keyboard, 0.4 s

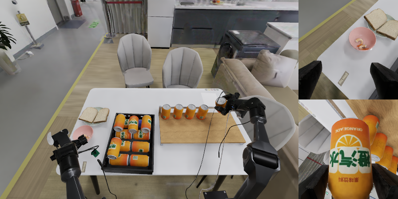R 447 628 594, -26 66 70, -63 44 -64, 65. L -385 666 328, -43 75 51, 77 1 64, 83. Camera 895, 1 71 70, 100 -1 0

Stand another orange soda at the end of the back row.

R> d33 f41 w19 k3 e4 j12 x41
